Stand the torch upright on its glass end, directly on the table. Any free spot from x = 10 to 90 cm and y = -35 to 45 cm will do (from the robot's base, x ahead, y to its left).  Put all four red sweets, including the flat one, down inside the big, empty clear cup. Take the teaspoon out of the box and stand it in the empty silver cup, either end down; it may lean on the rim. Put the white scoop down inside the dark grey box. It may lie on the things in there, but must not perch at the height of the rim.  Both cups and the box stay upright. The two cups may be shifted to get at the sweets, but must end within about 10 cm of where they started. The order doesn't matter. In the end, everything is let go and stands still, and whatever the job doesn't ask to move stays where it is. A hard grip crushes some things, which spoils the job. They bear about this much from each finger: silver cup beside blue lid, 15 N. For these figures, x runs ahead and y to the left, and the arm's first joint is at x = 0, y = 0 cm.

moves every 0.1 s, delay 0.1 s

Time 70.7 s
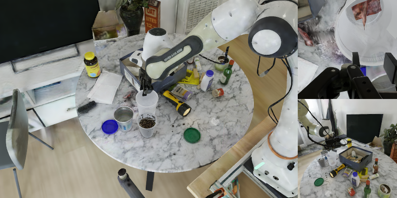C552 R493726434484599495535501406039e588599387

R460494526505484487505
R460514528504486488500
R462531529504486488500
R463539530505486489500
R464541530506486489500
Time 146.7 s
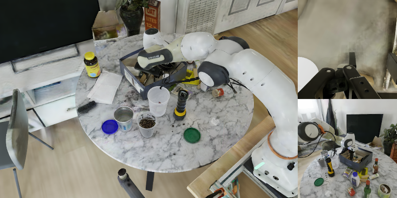C552 R505770493500600500408500540045e570652408

R501506499
R501506499500500500473
R501505499500500500473
R501505499500501500477
R503506498500501500488
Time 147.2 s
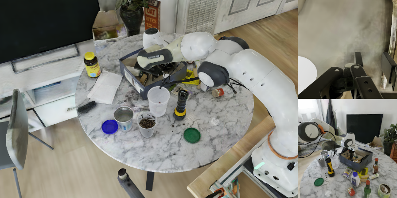C552 R504770493500600500408500540025e570652408

R502500498
R500492500
R501492500
R501492499
R501493499
R501493499
R501493499
R501493499
R501493499
R501493499
R501494499
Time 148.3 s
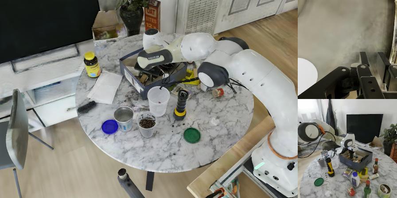C552 R504770493500600500408500540018e570652408

R502496498
R503499497
R503501497
R503501497
R502501498
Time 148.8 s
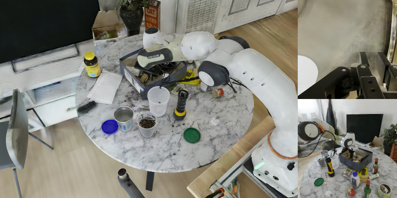C552 R505769493500600500408500540018e570651408

R501501498
R501500498
R501500498
R501500498
R501501498
R501501498
R501501498
R501500498
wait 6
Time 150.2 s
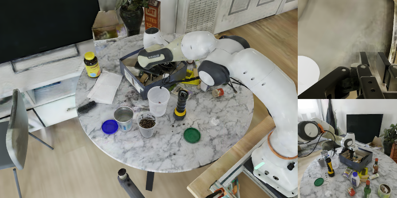C552 R505769493500600500409500540018e570650408

hold
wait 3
R496501503
R493502504
R490502505
R490502505500499500511
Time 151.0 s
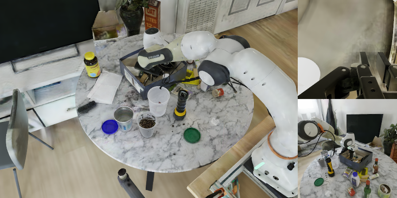C552 R505769493500600500409500541018e570650407

R492503505500499500511
R495505504499499499508
R496507504
R496507504
R497507504
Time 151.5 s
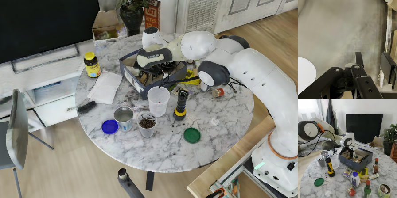C552 R503768493500600501409499540030e570650407

R497506504
R498506504
R497505504
R497505504
R498508504
R498511504
R498514504
R497516505
R497514505
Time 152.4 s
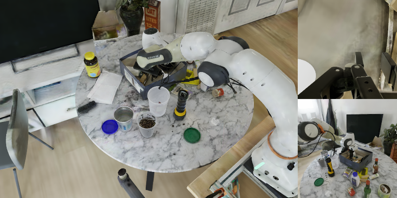C552 R503769493500600500408500540030e570651407

R497511505
R499511504
R499511504
R499511504
R499511504
R499511504
R499511504
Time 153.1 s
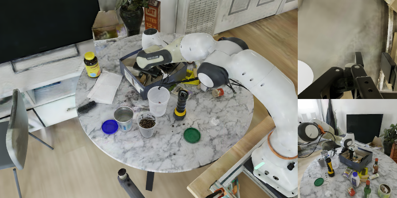C552 R503770493500600501408499540030e569652407

R499510504
R499510504
R499510504
R499510504
R499510504
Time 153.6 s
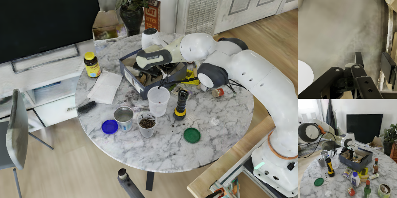C552 R503770493500600500408500540030e570653408

R499510504
R499510504
R499510504
R499510504
R501509503501500500492
R504507502501500500492
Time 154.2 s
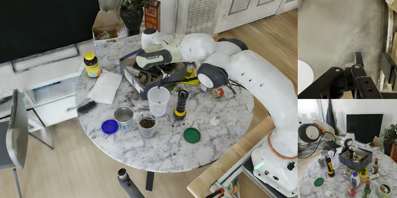C552 R503770493500600499408501540028e570654408

R506507501501500500487
R508508500501500500493
R510508499500500500487
R511508497500500500492
R510507497500500500494
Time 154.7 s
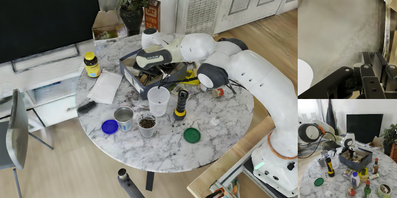C552 R503770493501600500409501541009e570654408

R504502499
R504502499
R504502499
R504502499
R504502499
R504502499
R504502499
R504502499
R504502499
R504502499
R504502499
R504502499
R503497500
R502491501
R502492501
R502492501
R500492505
R498492507
R497492509
R495492511
R493492513
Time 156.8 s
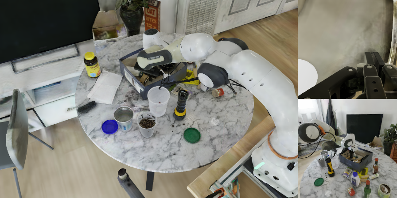C552 R505771493501600499409501541006e570654408

R490492515
R490492514
R491493512501499501511
R492493510501499501511
R493493509501499501519
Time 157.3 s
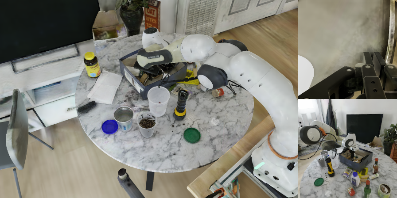C552 R504771495501600499409501541013e571656409

R493493508501499501510
R493493508502499501508
R492493508
R492493508
R492493508
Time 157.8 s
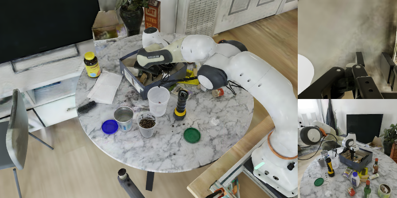C552 R504771495501600498409502541028e571657409

R492493508
R492493508
R492493508
R493493507
R495495505
R498497503
hold
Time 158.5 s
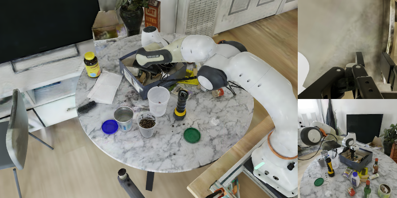C552 R502769497500600500409500540028e571658409

hold
hold
hold
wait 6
R500491500499500500493
R499482501500500501493
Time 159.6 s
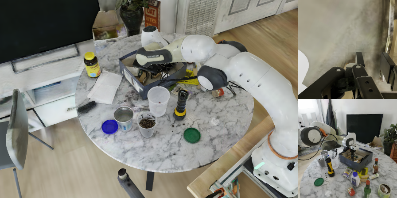C552 R502769498500600501408500540027e571658410

R497480511501500505488
R497480519503500508493
R495484527504500511488
R493489531504499514493
R491493532504498515487
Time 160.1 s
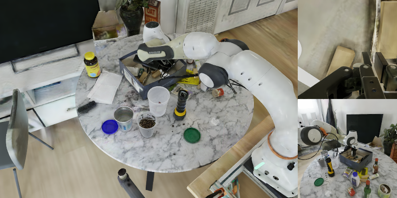C552 R502764504495600505409493542010e573657411

R489496532505498515493
R489499524504498512494
R490501514503497509500
R489502506502497506500
R489507502501497505500
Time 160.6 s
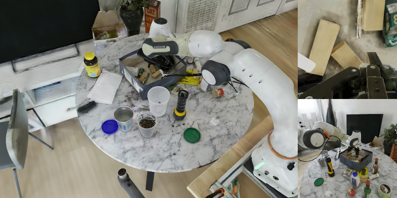C552 R502762513484598508411482542000e577660415

R490511500501497504500
R492515500501497504500
R493516501501498504500
R493514502501498504500
R493509503501498504500
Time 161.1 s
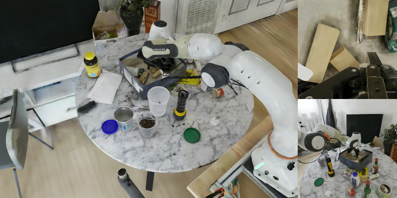C552 R501766513483598508411481541000e577664415

R493507503501498504500
R493507503501498504500
R493508502501498504500
R493509501501498504500
R493507501501498504500
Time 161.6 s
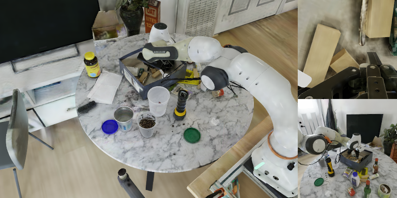C552 R501770513483598509411481541000e577668415

R493504501501498504500
R493501502501498504500
R493501502501498503500
R493501501501498503500
R494501501501498503500
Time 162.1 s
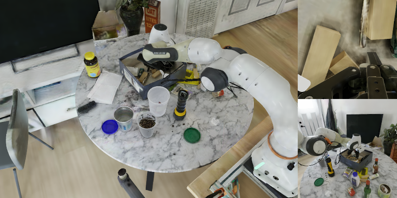C552 R500771514482598509411480541000e577669415

R495501500500498503500
R495501500500498503500
R495501500500498503500
R495501500500498503500
R495501499500498503500
R495501499500498503500
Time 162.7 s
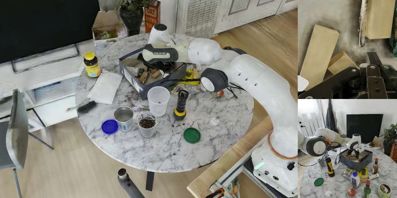C552 R500771514482598509411480541000e578670415

R495501499500498503500
R495501499500498503500
R495501499500498503500
R495501499500498503500
R496501499
R497501500
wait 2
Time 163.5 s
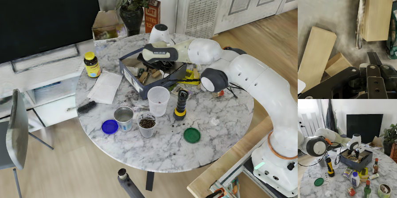C552 R499771514480598509411478540000e578670415

hold
R497501500
R496502501
R495502497
R494502494
R494502490
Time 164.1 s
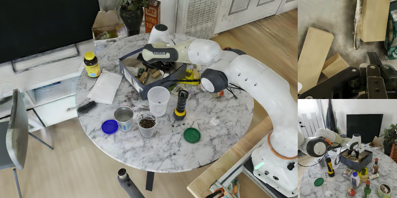C552 R498771514479597509411477539000e578671415

R494502488
R496502489
R499502489
R506502488
R511502486
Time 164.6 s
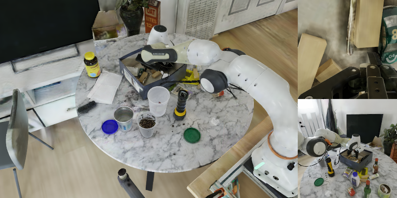C552 R496771513478597510411475539000e577670414

R516502484
R520502482498500497500
R524502480497500496500
R526502478497500496500
R523502480497500496500
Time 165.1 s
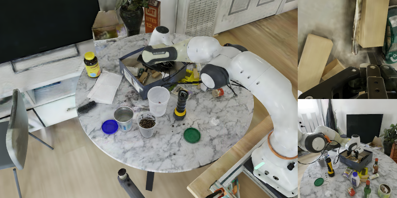C552 R498771512476596512412474539000e576664414

R519502481497500496500
R515502483497500496500
R512502485498500497500
R510493487498499497500
R508484488498499497500
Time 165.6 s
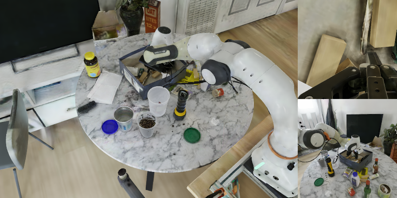C552 R501771511477597511412475539000e576659414

R507479484497501495514
R504475481496502494500
R504480474495504491510
R506486472494507489500
R509491473495507488500
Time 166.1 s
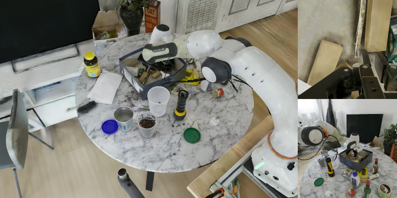C552 R499767507479597509411477540014e575655413

R511494479496506489500
R513494483497506490507
R514494486497506490507
R514493487497506490505
R512492487497506490500
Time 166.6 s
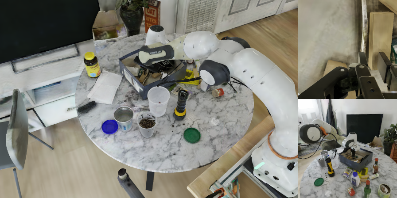C552 R498767501486599505412485545021e572654410

R510491487498506490500
R509491490498505491500
R508491493499504492500
R509491497500503494500
R510491499500503494500
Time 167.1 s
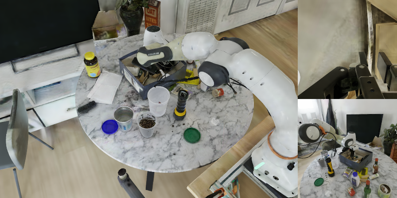C552 R498767497491600502413491548021e571653409

R510492500500503494500
R510492499500503495500
R509492499500503495500
R509492499500503495500
R509492499500503495500
R509492499500503495500
R509492499500503495500
R509492499500503495500
